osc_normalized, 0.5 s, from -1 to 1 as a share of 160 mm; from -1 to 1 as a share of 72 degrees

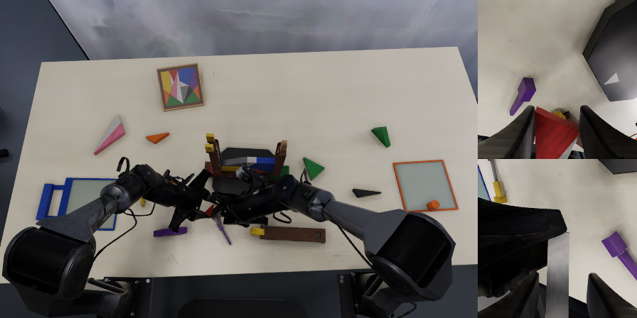R 181 51 101, -3 69 -73, -26 -71 -66, 34. L 208 86 74, -8 -55 -83, 79 -54 28, 31. Camera 7 6 907, 37 0 -93, -3 -100 -1

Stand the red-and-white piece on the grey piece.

[-0.003, 0.020, -0.014, -0.007, -0.004, 0.002, 1.00, 0.000, 0.000, 0.000, 0.000, 0.000, 0.000, 1.00]
